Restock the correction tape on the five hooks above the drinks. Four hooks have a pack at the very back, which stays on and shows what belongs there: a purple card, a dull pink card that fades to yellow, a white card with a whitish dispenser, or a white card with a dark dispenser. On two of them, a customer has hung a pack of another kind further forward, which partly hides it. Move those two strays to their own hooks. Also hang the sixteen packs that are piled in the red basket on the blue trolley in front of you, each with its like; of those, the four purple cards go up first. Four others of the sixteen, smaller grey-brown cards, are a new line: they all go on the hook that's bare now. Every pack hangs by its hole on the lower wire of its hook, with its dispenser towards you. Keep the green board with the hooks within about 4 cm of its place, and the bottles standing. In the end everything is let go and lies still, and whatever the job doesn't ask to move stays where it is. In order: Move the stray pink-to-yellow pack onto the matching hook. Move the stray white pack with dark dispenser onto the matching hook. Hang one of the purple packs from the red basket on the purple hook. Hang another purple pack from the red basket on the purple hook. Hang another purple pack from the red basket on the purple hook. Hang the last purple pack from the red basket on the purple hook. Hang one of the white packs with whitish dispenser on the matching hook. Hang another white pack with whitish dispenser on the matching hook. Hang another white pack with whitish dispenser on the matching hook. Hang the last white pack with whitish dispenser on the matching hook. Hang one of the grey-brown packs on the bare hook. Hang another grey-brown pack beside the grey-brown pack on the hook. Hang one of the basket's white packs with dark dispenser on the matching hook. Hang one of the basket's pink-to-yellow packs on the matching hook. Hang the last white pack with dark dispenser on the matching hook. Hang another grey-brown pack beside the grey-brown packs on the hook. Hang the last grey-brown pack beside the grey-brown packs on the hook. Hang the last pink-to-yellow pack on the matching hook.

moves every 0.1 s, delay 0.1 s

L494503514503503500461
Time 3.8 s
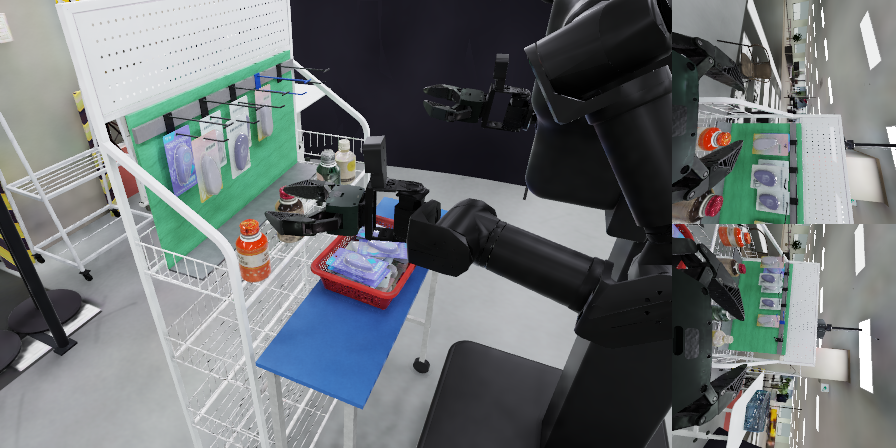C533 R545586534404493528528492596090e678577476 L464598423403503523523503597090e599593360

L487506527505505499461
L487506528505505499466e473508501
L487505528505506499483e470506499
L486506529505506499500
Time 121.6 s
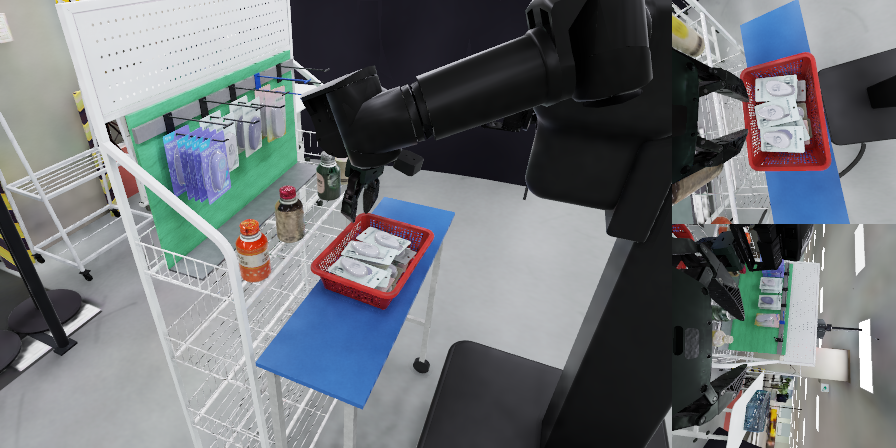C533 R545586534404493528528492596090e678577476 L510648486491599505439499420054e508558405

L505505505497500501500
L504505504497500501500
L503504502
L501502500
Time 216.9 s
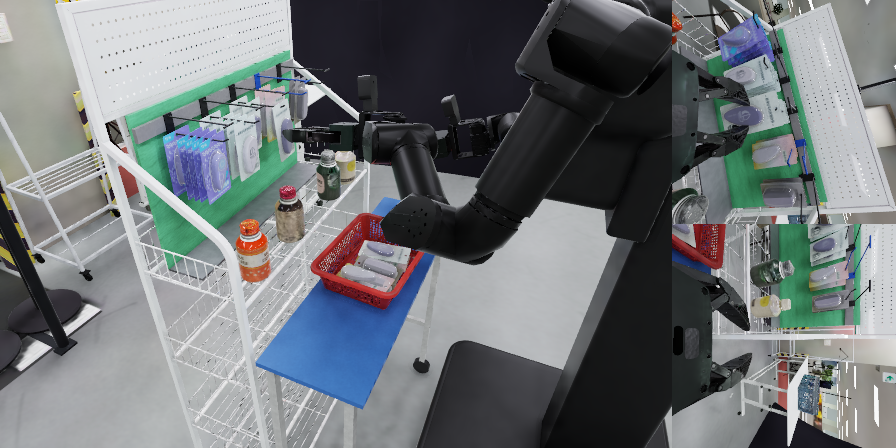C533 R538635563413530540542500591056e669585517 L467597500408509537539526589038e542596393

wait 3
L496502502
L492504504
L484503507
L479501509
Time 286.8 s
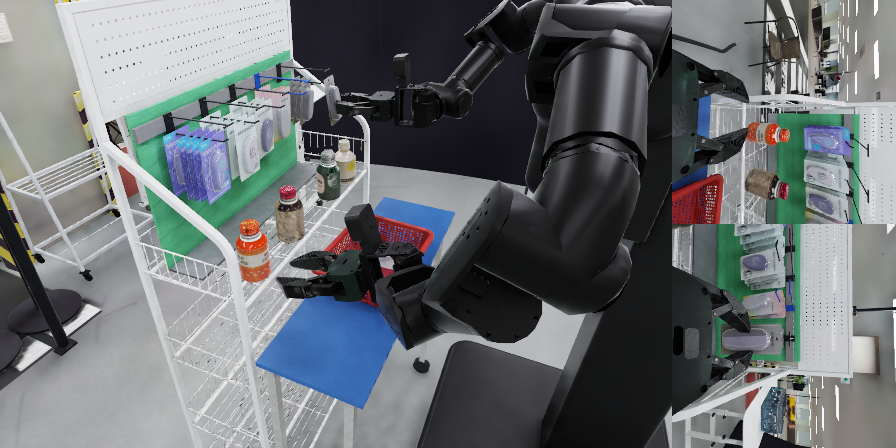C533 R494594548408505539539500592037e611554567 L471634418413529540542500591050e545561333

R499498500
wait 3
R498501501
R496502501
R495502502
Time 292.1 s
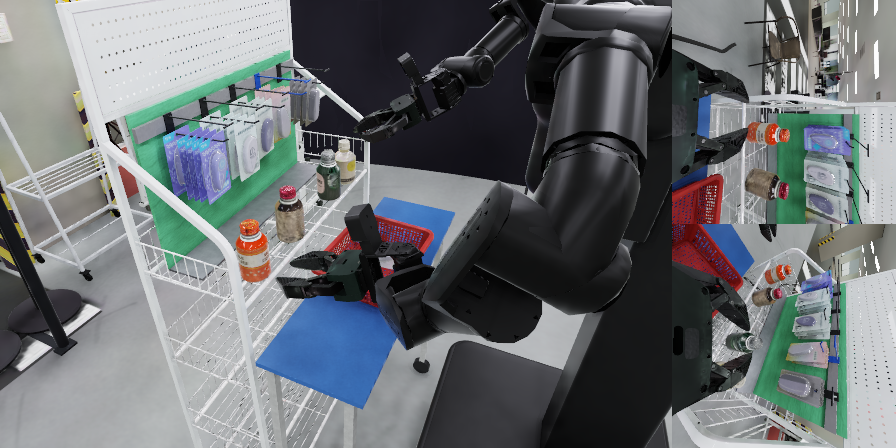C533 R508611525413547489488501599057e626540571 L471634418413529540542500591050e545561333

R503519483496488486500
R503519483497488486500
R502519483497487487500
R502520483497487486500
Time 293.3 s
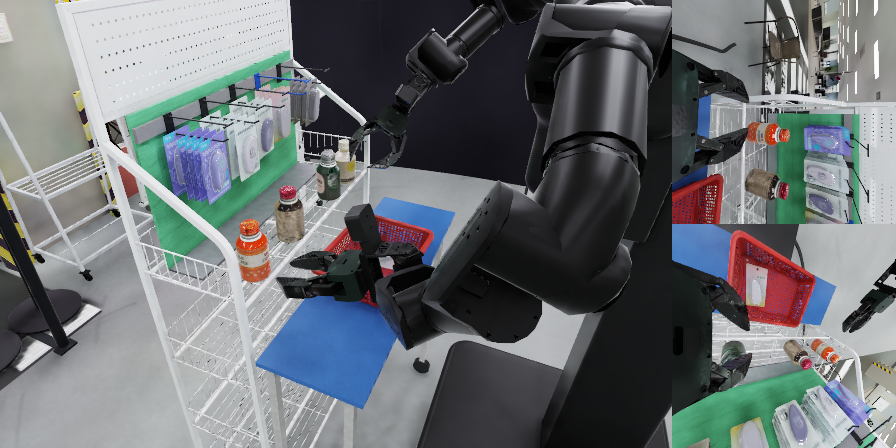C533 R511626513442572461419454536057e612536571 L471634418413529540542500591050e545561333

R502502498531461520500
R502502501532461521500
R502501500531460521500
R501501501531461521500
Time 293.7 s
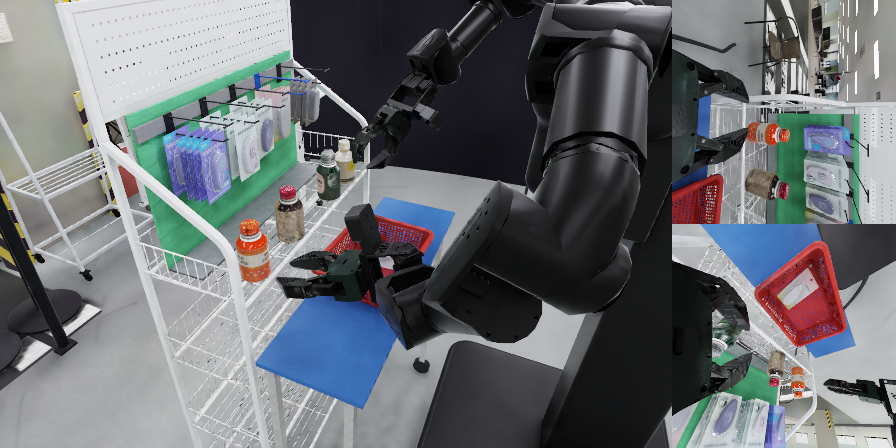C533 R511626512442572461439430462057e609532571 L471634418413529540542500591050e545561333

R501501501531461521500
R504513490520474505500
R506524481510488489500e465500489
R504517484504495490500e476503492
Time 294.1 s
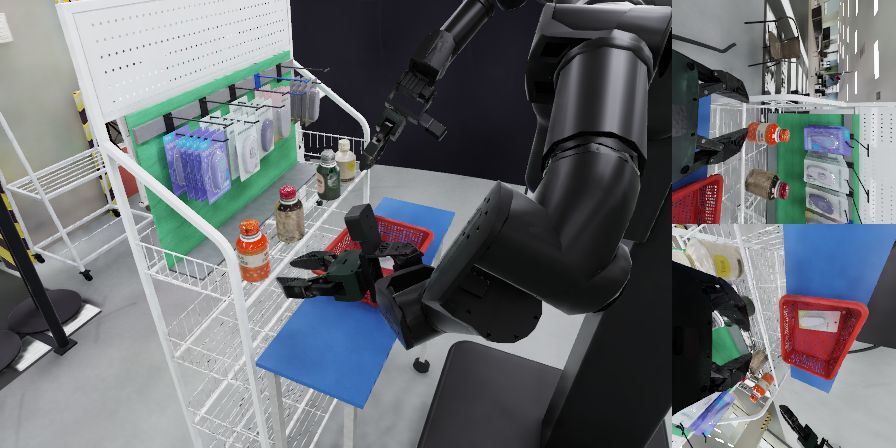C533 R512628511446574461486446417057e603528570 L471634418413529540542500591050e545561333

R503517486507498492500
R506525482513499489500
R506526474515498488500
R505526477516499489500
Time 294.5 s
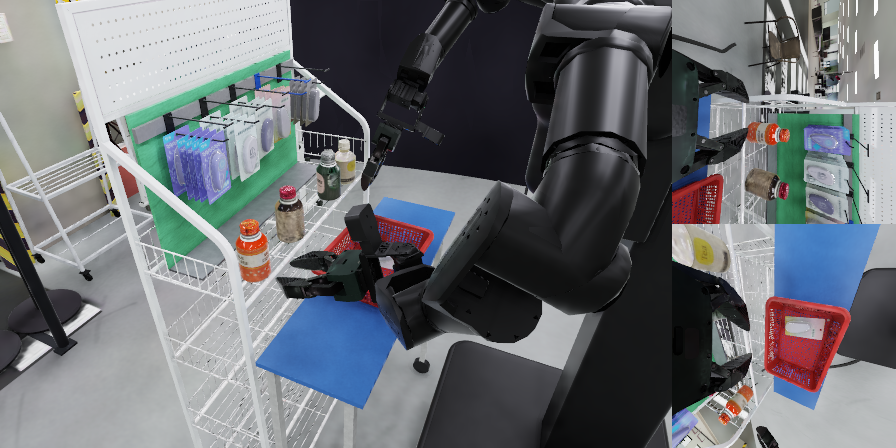C533 R514637504461587469482460410057e590529565 L471634418413529540542500591050e545561333

R505524479515499491500
R505520481512499492500
R504516486510500493500
R501509492505500496500
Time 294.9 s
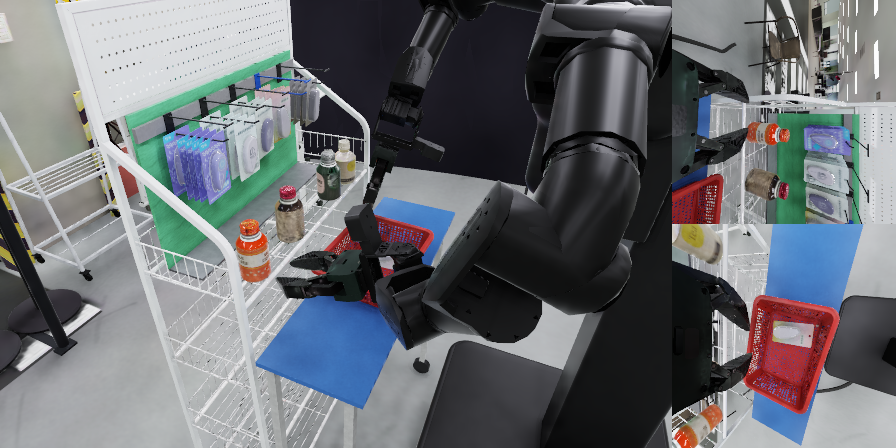C533 R516647496475596491479485403057e574531553 L471634418413529540542500591050e545561333

R501508493504500497500
R502509494505500497500
R503508491505500497500
R502507494504500497500
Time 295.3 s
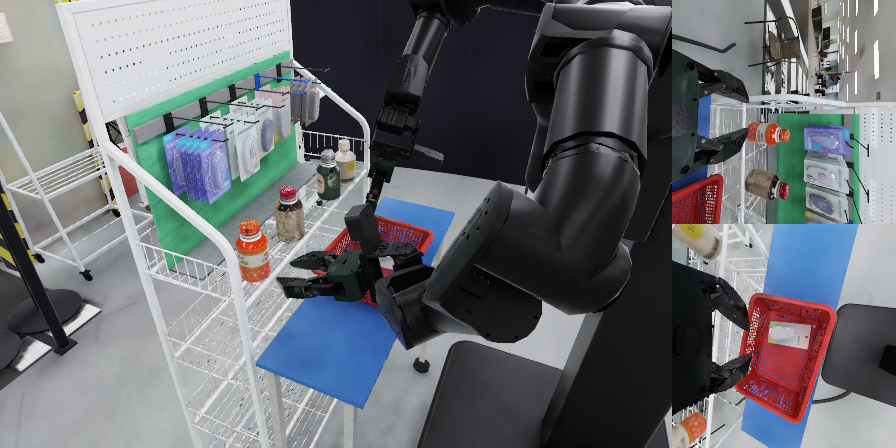C533 R516650493479598497479493402057e568533548 L471634418413529540542500591050e545561333

R501506494503500497500
R502506495503500497500
R502506494503500497500
R503506494503500498500e496511493
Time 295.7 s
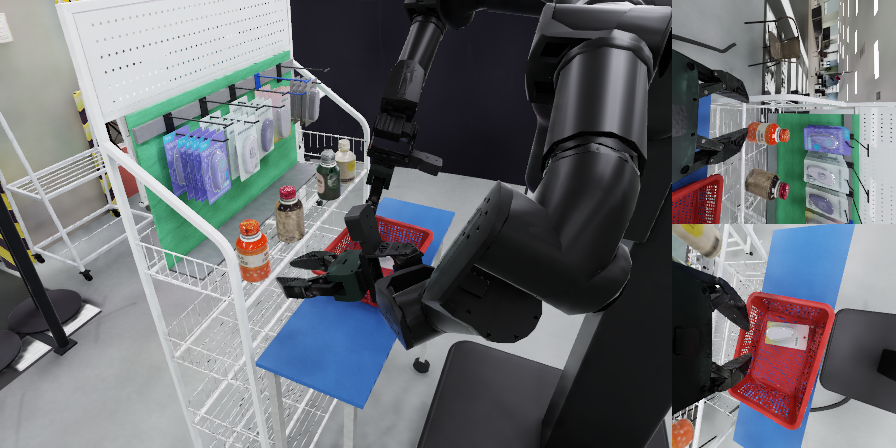C533 R517653491483598504479500402057e565535543 L471634418413529540542500591050e545561333

R502503496e500509498
R502502498
hold
hold
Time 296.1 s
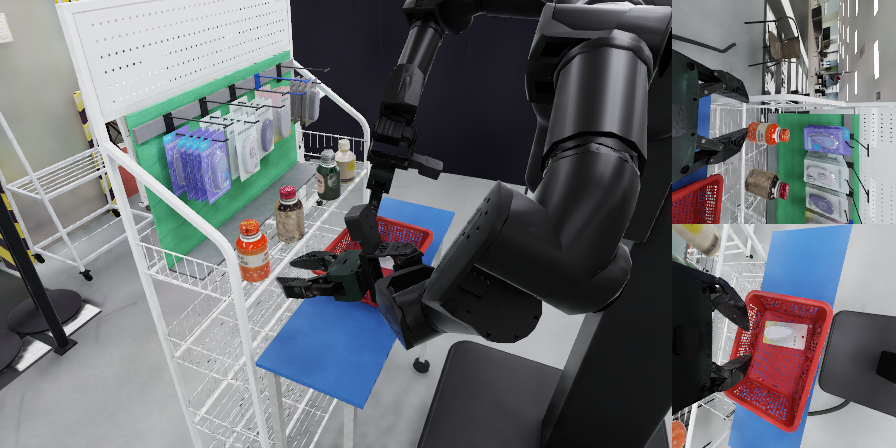C533 R517654490484598506478502402057e564538542 L471634418413529540542500591050e545561333

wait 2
R507514502499500496500
R512528505497500492500
R515536508497501491500
R509523508499501494500
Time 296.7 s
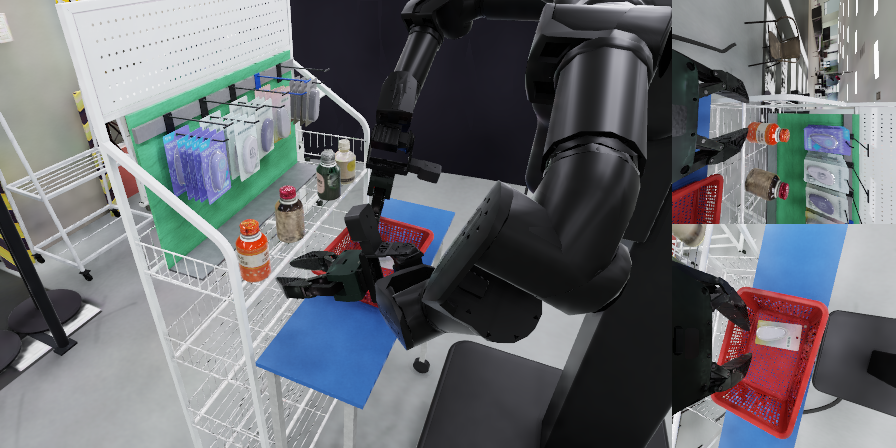C533 R520661491490600503479500402057e564541540 L471634418413529540542500591050e545561333

R508524505499501495500
R507530504498500495500e503526493
R510530505499500495500e505528494
R504525503
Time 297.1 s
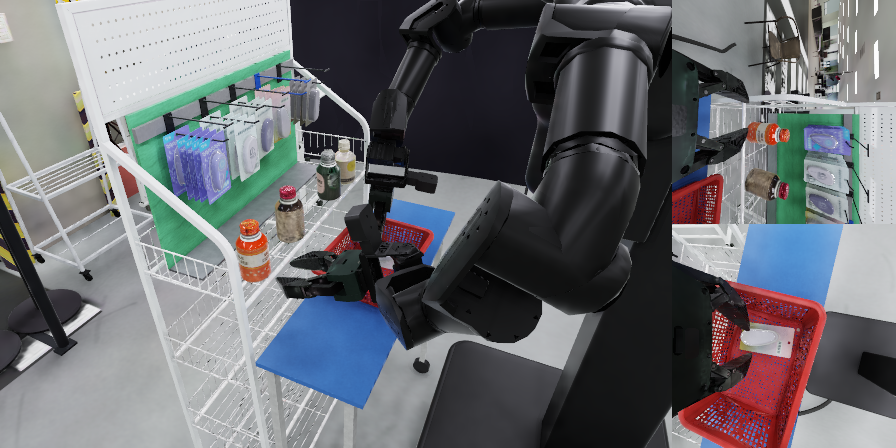C533 R524672493498600501479500402057e564548537 L471634418413529540542500591050e545561333

R499523500
R501522500
R502519501
R501510501500500499462e504512497
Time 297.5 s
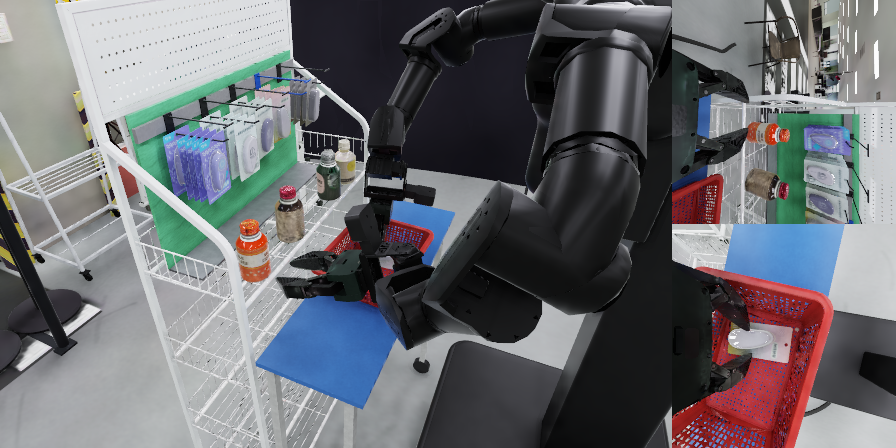C533 R524680493499600500478500402057e564555534 L471634418413529540542500591050e545561333

R501503501500500499463e504508501
R499500500500501500471
R500501501501500500488
R501501501500500500488
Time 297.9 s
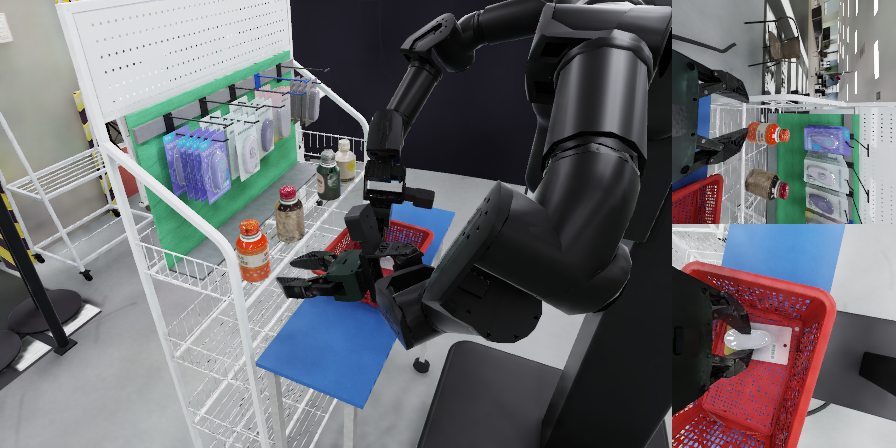C533 R524682493500600500478500402033e565558534 L471634418413529540542500591050e545561333

R501501501500500500488
R501489501
R501478501
R497462499501500504490
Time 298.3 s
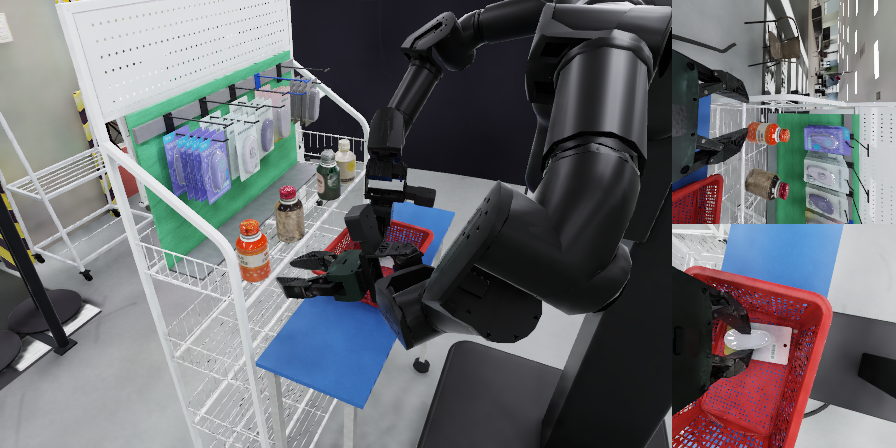C533 R525680494500600501478501402033e566556536 L471634418413529540542500591050e545561333

R497454497503500508490
R499447495503499509490
R501444493503499510490
R499465495502499507490e511489516
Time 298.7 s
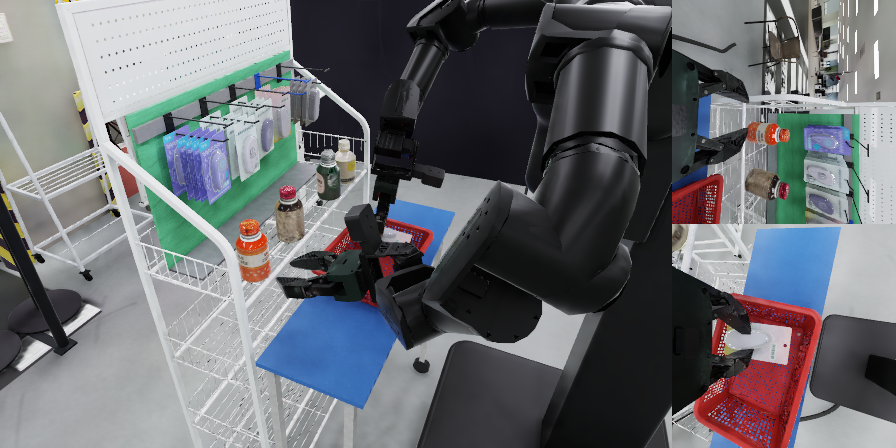C533 R524661495490599506477504403033e569547545 L471634418413529540542500591050e545561333

R502488493e505500506
R502499497
R500499498
hold
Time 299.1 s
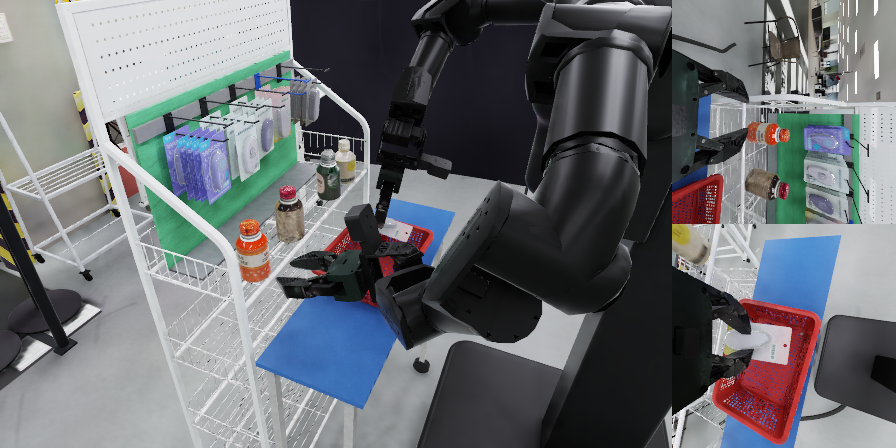C533 R524656494486599507478504403033e573544550 L471634418413529540542500591050e545561333

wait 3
R496488503493500504490
R492476506486500508490
R488470511484500510490
R489471507484500510490
R489471509485500510490
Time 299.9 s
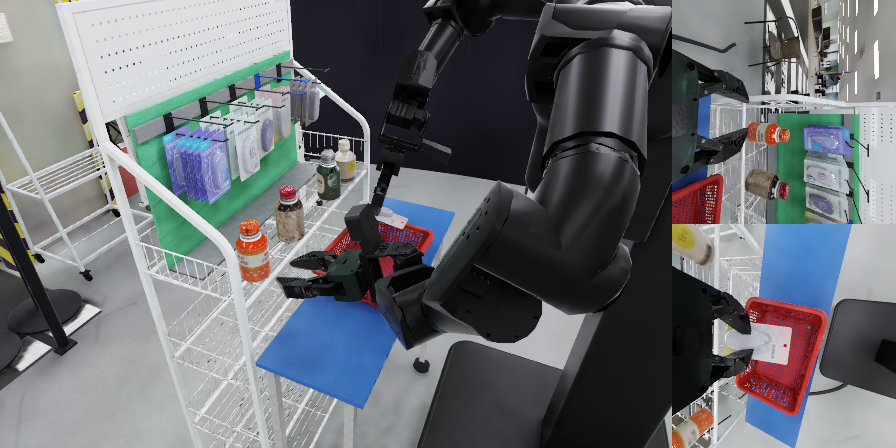C533 R520647496475596488479482404033e582540558 L471634418413529540542500591050e545561333

R490471509484500511490
R488470510485501512490
R489469511487502512490
R488467510491504515490
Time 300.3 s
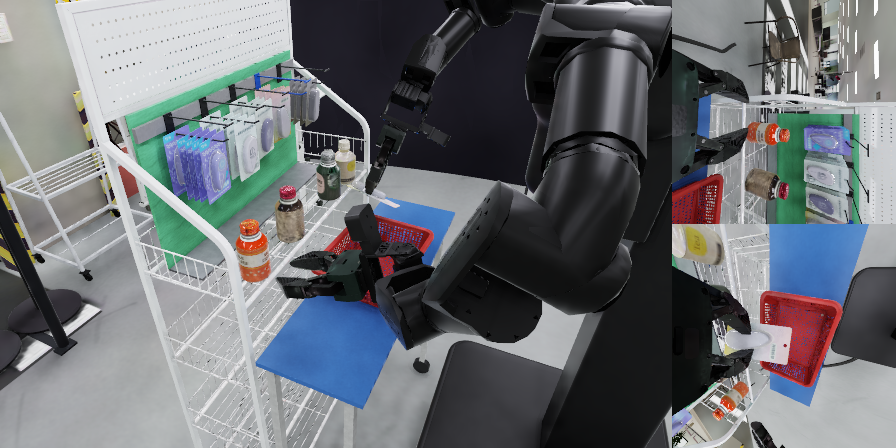C533 R516635499460586467483458411033e596537566 L471634418413529540542500591050e545561333

R487467511494507517490
R495481503484523501490
R500495499473537485490
R501501498470541481490
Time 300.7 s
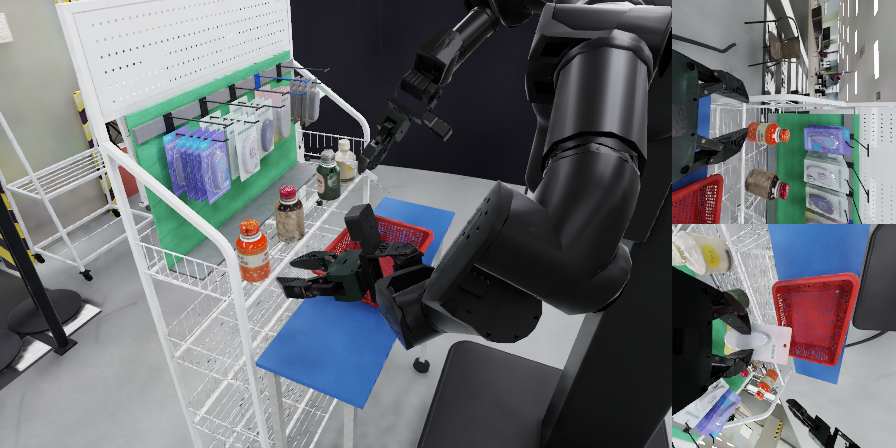C533 R512624503444575465474444422033e608537570 L471634418413529540542500591050e545561333

R500501500469541481490
R502501499469541481490
R500499500470542481490
R501499499470541480490
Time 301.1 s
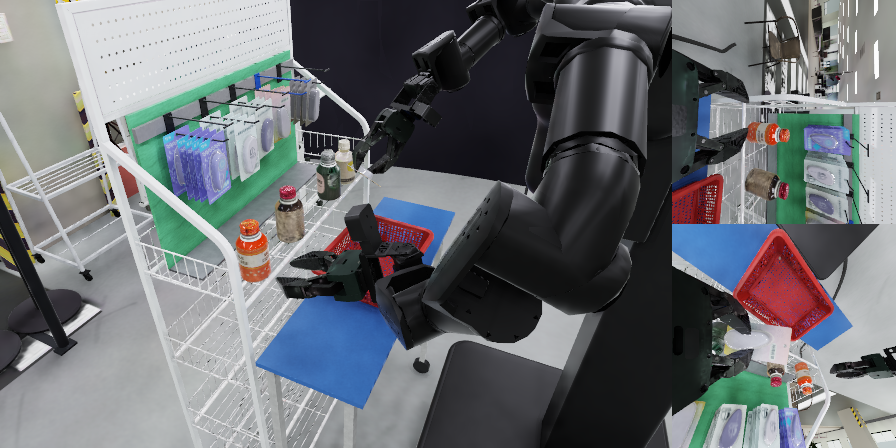C533 R512625503445575464421439494033e611544570 L471634418413529540542500591050e545561333

R500499499470541481490
R499499500470541481490
R499500501471539482490
R497500504483525489490e503515496
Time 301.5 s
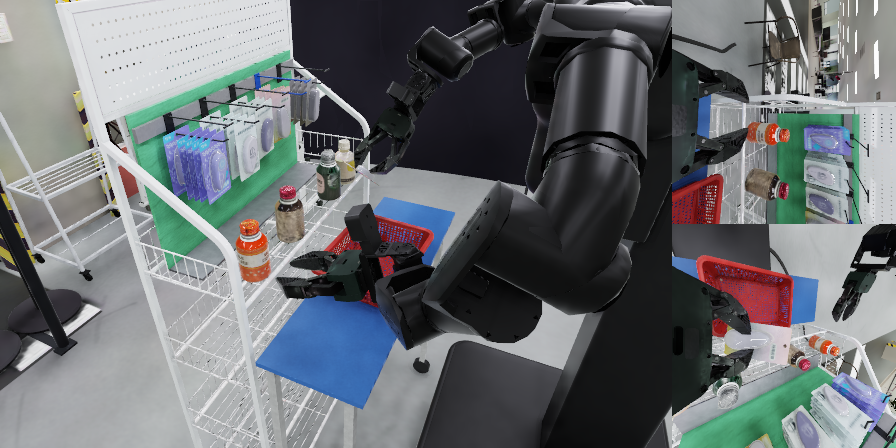C533 R513625502445575463426476563033e612550568 L471634418413529540542500591050e545561333

R499502504482526488490e504516495
R500501500473537483490
R494492508484528496490
R490481511498515510490
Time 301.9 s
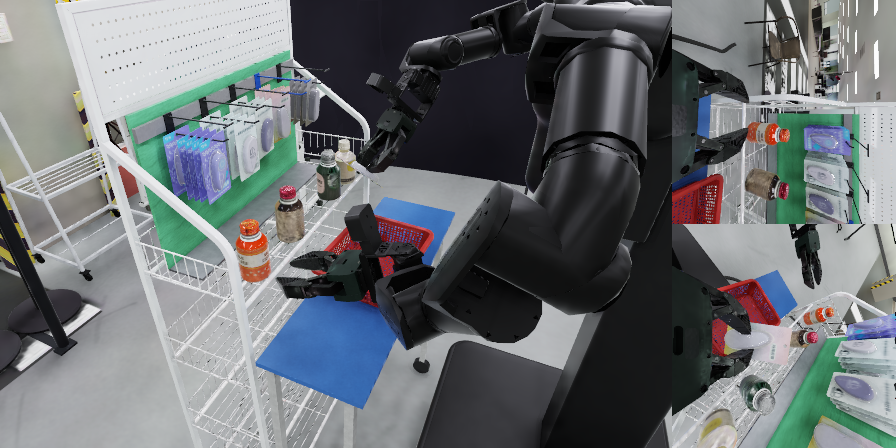C533 R513624502445575464456510589033e613555566 L471634418413529540542500591050e545561333

R493476508503511514490
R493476506504510515490
R493477505504510515490
R494478505504510514490
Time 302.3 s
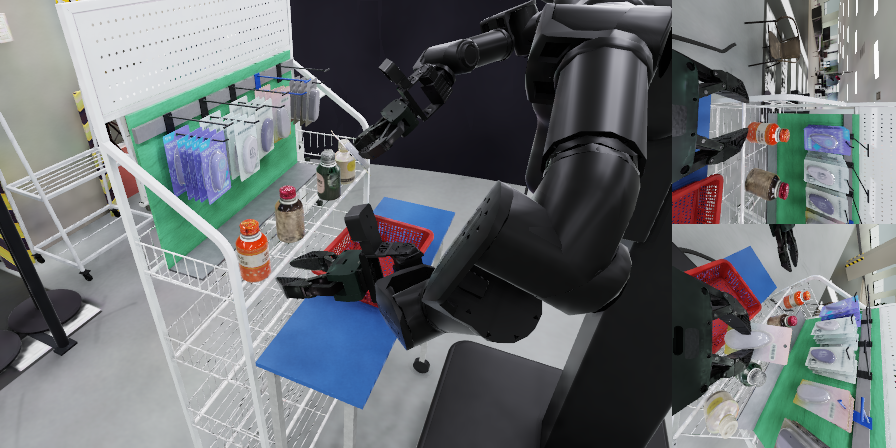C533 R508615506426563478473502596033e621556567 L471634418413529540542500591050e545561333

R492479506504511514490
R491481507504511514490
R488486507503512513490
R485488509503513512490
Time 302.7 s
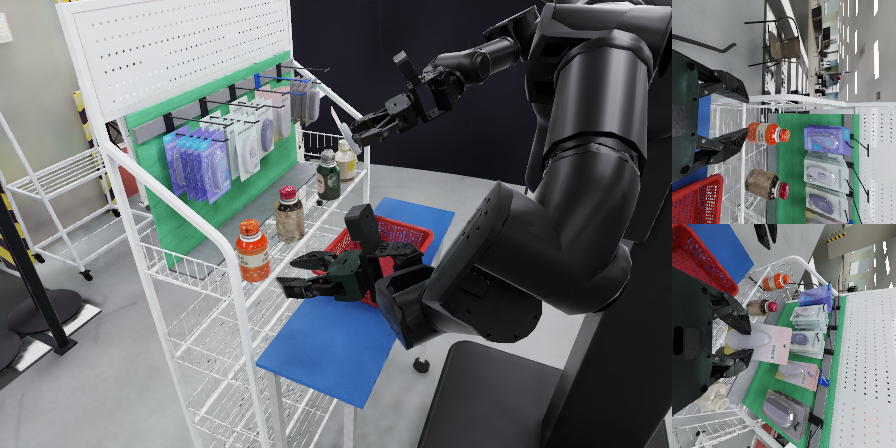C533 R503605510411546495490492599033e623559566 L471634418413529540542500591050e545561333

R480492512503513511490
R477495514503513511490
R477498515503513510490
R481501512502512508490
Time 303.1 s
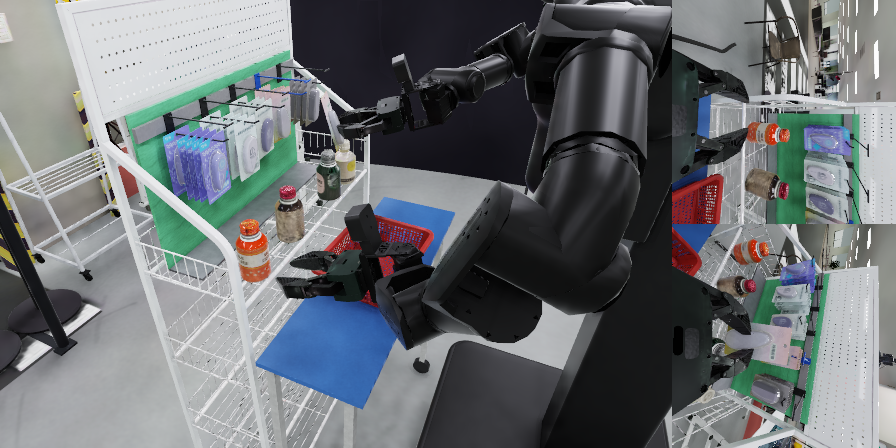C533 R494600516405527517514487598033e618569560 L471634418413529540542500591050e545561333

R484502510502510506490
R491503506501505503490
R493502505501504503490
R492500506501505503490
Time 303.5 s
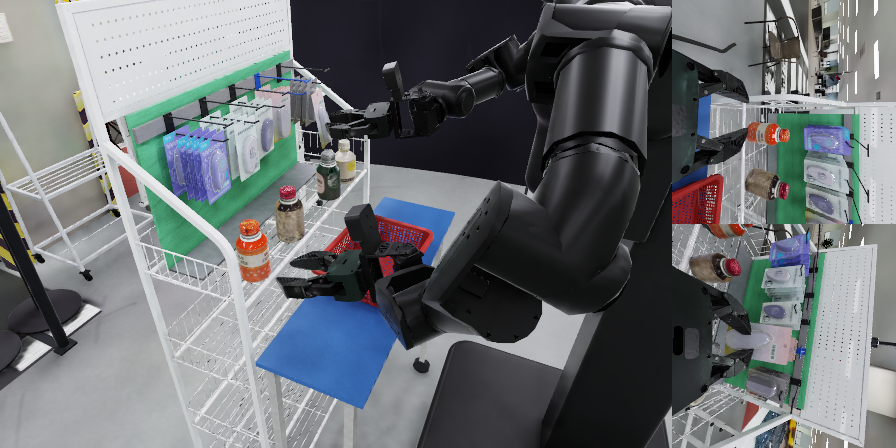C533 R488599519406519527525487596033e613575555 L471634418413529540542500591050e545561333

R492502505501504503490
R493501505501504503490
R494501505501504502490
R494500503501503502490
